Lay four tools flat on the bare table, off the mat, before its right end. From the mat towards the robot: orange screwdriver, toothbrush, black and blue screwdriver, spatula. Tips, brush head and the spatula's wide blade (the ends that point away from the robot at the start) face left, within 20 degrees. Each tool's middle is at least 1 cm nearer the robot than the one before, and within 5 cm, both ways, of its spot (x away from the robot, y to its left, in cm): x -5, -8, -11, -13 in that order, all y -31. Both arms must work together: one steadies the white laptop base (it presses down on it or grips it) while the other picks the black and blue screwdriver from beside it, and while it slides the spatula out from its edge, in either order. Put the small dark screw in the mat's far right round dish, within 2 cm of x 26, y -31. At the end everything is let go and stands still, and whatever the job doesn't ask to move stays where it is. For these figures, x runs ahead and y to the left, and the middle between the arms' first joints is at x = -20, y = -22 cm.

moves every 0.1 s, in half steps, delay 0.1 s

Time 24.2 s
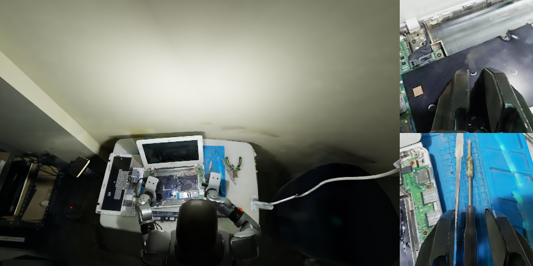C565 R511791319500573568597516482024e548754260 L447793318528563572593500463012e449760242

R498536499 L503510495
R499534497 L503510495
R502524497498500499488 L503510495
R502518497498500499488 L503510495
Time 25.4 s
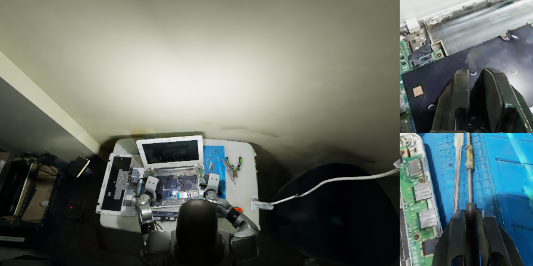C565 R511795319501573569597516482008e549754260 L447793318528563572593500463012e449760242

R512442491499470497493 L503510495
R515440460502442497493 L503510495
R513450431502422497493 L503510495
R516472395503410495493 L503510495
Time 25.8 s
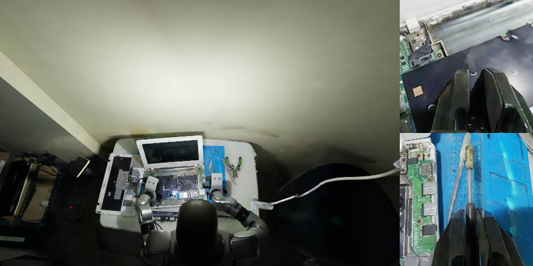C565 R516786314485572568599511511008e560747258 L447793318528563572593500463012e449760242

R509484375502406497493 L503510495
R511492367505408496493 L503510495
R514490371507408497493 L503510495
R515490374508408498493 L503510495
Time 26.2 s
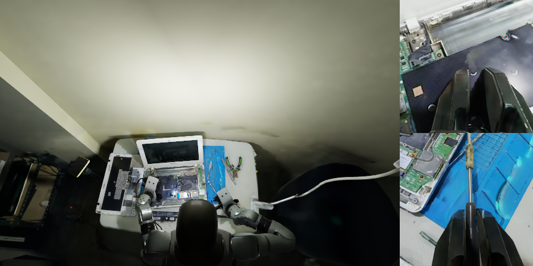C565 R520785292454573551578507562008e576731249 L447793318528563572593500463012e449760242

R517492373507406497493 L503510495
R514508387507408497493 L503510495
R515524400507412497493 L503510495
R517552436504428493493 L503510495
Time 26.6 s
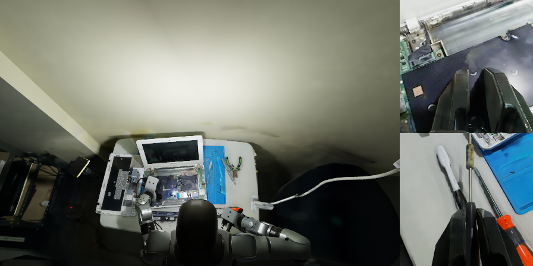C565 R522785273434572523534501594008e580720245 L447793318528563572593500463012e449760242

R517568459501440491493 L503510495
R516564481498466492493 L503510495
R521554484496486491493 L503510495
R519540488497498493493 L503510495
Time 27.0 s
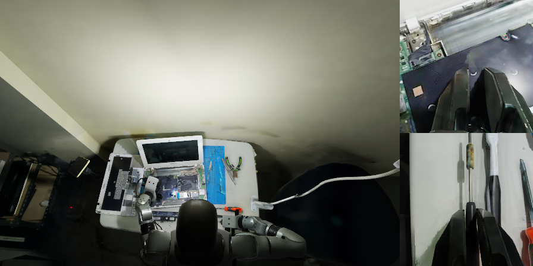C565 R523795269432573507508499600008e579725246 L447793318528563572593500463012e449760242

R514530492 L503510495
R513518494 L503510495
R514514492496502495493 L503510495
R515514490494502494493 L503510495
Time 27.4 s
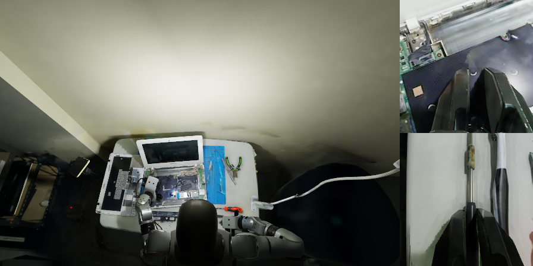C565 R522797269431572507507497600008e578728246 L447793318528563572593500463012e449760242

R518514490494504494493 L503510495
R517514491494504494493 L503510495
R515514490492504493493 L503510495
R516514489492504493493 L503510495
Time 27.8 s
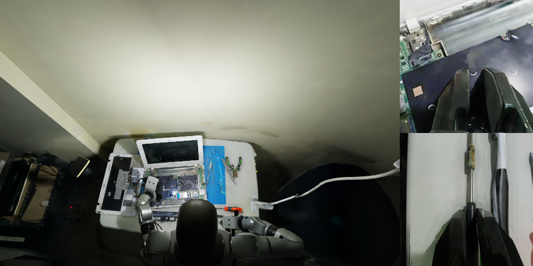C565 R522797269431572506507497600008e578728246 L447793318528563572593500463012e449760242

R518514490493504491493 L503510495
R517514491495504492514 L503510495
R516514489495504492508 L503510495
R516512489494504494505 L503510495
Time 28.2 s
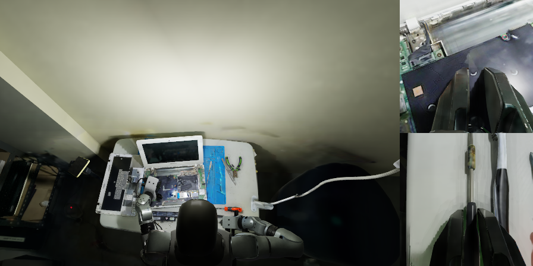C565 R523797269432573507507498600017e578728246 L447793318528563572593500463012e449760242

R513510489494502494500 L503510495
R514510488493502496500 L503510495
R513510489494502494500 L503510495
R515500490494502494500 L503510495
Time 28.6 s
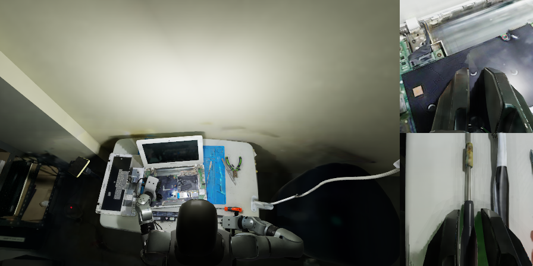C565 R523797269432573507507498600016e579727246 L447793318528563572593500463012e449760242

R515488490494502494500 L503510495
R511458493493516496500 L503510495
R507434497494532499500 L503510495
R496436530492558498500 L503510495
